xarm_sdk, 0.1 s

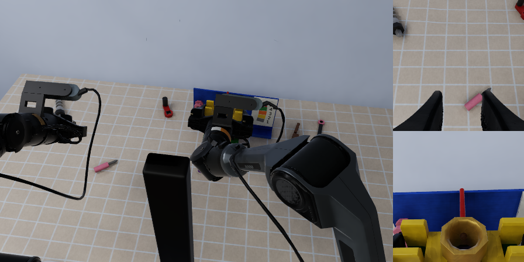R 445 -21 137, 94 -3 -33, -4 -100 -1, 90. L 287 298 206, 72 2 -69, 2 -100 0, 27. Camera -191 -49 766, 67 10 -74, 15 -99 0
right.set_servo_cartesian([445.1, -21.4, 136.8, -177.7, -70.5, -4.6])
right.set_gripper_position(766)
left.set_servo_cartesian([287.2, 298.0, 206.3, -179.8, -46.1, 1.1])
left.set_gripper_position(232)

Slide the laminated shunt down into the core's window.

right.set_servo_cartesian([444.1, -20.5, 128.5, -178.8, -70.3, -3.4])
right.set_gripper_position(651)
left.set_gripper_position(240)
